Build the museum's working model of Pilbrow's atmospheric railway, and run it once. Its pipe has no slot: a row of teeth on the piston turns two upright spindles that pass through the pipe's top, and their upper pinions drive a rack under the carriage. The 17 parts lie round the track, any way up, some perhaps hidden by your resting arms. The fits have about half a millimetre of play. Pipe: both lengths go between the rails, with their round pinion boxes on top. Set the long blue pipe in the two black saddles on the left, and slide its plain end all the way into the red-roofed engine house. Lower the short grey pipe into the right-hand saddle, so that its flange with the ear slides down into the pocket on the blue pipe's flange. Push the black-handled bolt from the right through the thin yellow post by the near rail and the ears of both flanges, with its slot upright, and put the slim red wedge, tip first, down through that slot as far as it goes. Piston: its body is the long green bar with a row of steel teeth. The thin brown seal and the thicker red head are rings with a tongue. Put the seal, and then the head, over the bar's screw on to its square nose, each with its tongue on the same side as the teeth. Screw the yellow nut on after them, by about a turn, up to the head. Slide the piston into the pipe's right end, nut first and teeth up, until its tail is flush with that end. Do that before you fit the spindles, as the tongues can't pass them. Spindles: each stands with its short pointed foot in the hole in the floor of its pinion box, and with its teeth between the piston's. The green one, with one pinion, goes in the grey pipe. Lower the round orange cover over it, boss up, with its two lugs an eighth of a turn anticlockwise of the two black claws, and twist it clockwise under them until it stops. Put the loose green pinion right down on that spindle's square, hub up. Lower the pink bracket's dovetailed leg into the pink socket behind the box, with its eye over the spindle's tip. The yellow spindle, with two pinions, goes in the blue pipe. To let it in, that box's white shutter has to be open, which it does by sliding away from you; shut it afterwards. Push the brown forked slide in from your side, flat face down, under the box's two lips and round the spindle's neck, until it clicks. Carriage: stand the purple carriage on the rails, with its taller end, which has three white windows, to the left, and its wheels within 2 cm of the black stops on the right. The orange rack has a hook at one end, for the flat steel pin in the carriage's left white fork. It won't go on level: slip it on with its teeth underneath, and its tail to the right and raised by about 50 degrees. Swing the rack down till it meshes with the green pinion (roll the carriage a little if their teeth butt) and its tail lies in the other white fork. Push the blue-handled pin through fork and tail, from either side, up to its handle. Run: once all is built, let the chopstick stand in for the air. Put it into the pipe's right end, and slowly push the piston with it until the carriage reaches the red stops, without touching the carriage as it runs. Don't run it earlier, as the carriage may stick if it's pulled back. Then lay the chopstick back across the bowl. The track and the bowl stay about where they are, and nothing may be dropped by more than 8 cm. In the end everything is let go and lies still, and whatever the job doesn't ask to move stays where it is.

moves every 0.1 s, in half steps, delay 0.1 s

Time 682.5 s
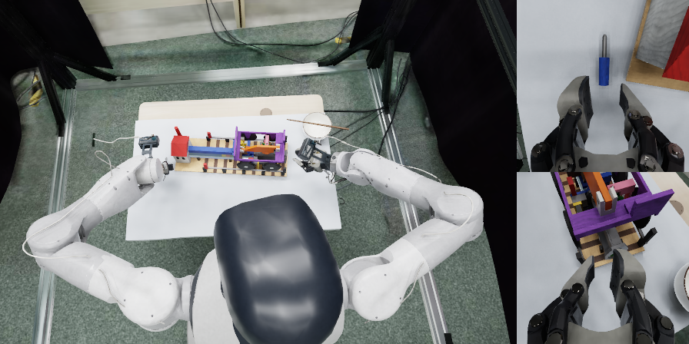C570 R538778366422551535539498592018e627697294 L416799363497592540599497515032e384700279

L497504497
hold
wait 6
L497506503499504499500
L496510504500506497500
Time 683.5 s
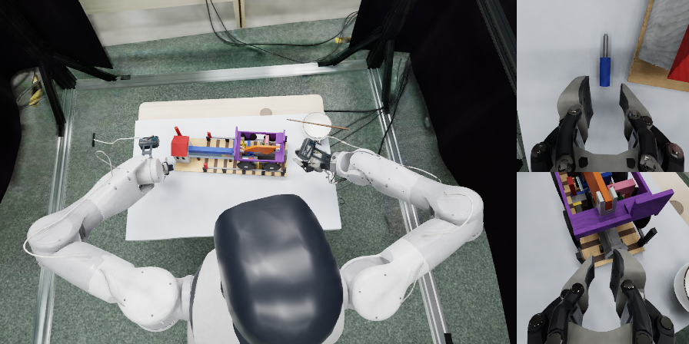C570 R538778366422551535539498592018e627697294 L416800363498592540599496514032e385701280

L493510505
L495512503
L498512506
L499510504
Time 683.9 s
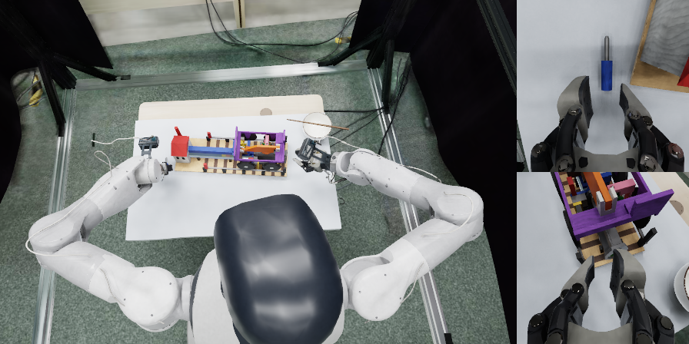C570 R538778366422551535539498592018e627697294 L415802364499592540599495512032e385701280

L502510504
L500512506
L502510504
L499510504
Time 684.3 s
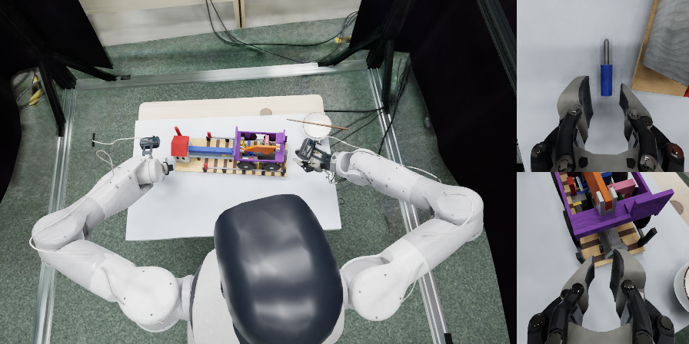C570 R538778366422551535539498592018e627697294 L415804365499592540599495512032e386702281

L500512506
L499510504
L500510503
L499510504
